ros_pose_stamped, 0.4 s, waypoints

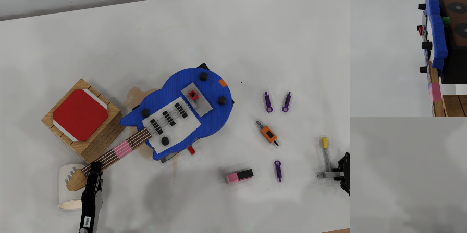R 204 -364 18, 22 14 -97, -97 14 -20, 11. L 300 118 153, 95 -31 0, 0 0 -100, 13. Camera 109 15 1037, 28 -6 -96, -22 -97 0
right_pose: {position: {x: 0.2043, y: -0.3640, z: 0.0176}, orientation: {x: -0.654, y: 0.745, z: -0.020, w: 0.131}}
right_gripper: {position: 0.0115}
left_pose: {position: {x: 0.3004, y: 0.1182, z: 0.1532}, orientation: {x: -0.416, y: 0.573, z: -0.573, w: 0.412}}
left_gripper: {position: 0.0129}

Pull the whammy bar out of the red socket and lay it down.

right_pose: {position: {x: 0.2026, y: -0.3640, z: 0.0165}, orientation: {x: -0.653, y: 0.746, z: -0.019, w: 0.129}}
right_gripper: {position: 0.0236}
left_pose: {position: {x: 0.3001, y: 0.1182, z: 0.1518}, orientation: {x: -0.416, y: 0.575, z: -0.572, w: 0.411}}
left_gripper: {position: 0.0297}
